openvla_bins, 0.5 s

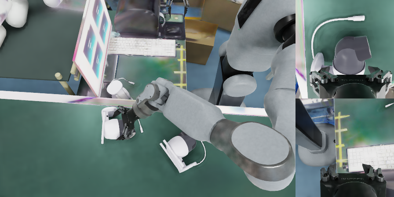R 161 -443 1037, 6 70 71, -99 -7 15, 71. L -142 130 817, -64 49 60, 24 86 -45, 102. Camera 947, 0 -46 -89

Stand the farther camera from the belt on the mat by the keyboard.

128 128 128 128 128 128 175 126 130 132 128 128 128 255
